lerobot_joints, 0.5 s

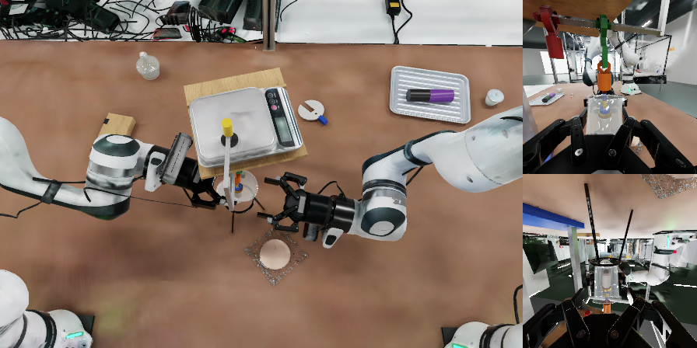R joints 1 37 40 -137 132 108 -8, 332 19 173, 17 98 10, -99 17 -2, 87. L joints 47 68 -78 -139 -54 157 143, 342 72 198, -24 -97 -11, -97 24 0, 68. Camera 3 0 1023, 42 2 -91, 3 -100 -1
{"right_j1.pos": 1.1, "right_j2.pos": 37.3, "right_j3.pos": 39.6, "right_j4.pos": -136.9, "right_j5.pos": 132.4, "right_j6.pos": 108.2, "right_j7.pos": -7.9, "right_grip.pos": 99, "left_j1.pos": 46.9, "left_j2.pos": 68.0, "left_j3.pos": -77.5, "left_j4.pos": -139.3, "left_j5.pos": -54.0, "left_j6.pos": 156.7, "left_j7.pos": 143.3, "left_grip.pos": 77}

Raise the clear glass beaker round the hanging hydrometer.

{"right_j1.pos": 5.0, "right_j2.pos": 41.1, "right_j3.pos": 39.0, "right_j4.pos": -131.8, "right_j5.pos": 135.5, "right_j6.pos": 110.7, "right_j7.pos": -10.4, "right_grip.pos": 99, "left_j1.pos": 46.9, "left_j2.pos": 68.0, "left_j3.pos": -77.5, "left_j4.pos": -139.3, "left_j5.pos": -54.0, "left_j6.pos": 156.7, "left_j7.pos": 143.3, "left_grip.pos": 31}
